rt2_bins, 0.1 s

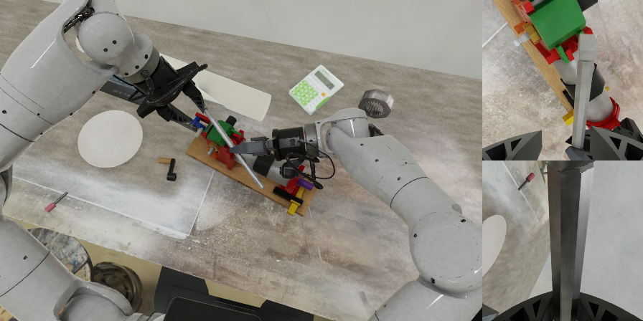R 422 55 267, -25 94 -23, -42 11 90, 12. L 444 154 343, 6 -43 -90, 68 -64 35, 37. Camera 105 -29 965, 38 9 -92, 23 -97 0

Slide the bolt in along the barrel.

0 128 133 130 131 129 130 255 128 128 128 128 128 128 153
